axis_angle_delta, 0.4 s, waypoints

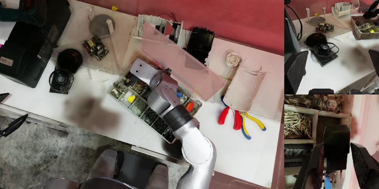R 396 15 67, 43 23 -87, 89 -28 37, 32. L 165 355 163, 85 -43 -28, -45 -89 2, 82. Camera 156 -17 760, 23 7 -97, 30 -96 0

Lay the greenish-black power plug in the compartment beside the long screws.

right position: 0.9 -0.2 0.6; rotation: 0.06 -0.35 -0.93 4.1; gripper: 0.0
left position: 0.0 0.0 0.0
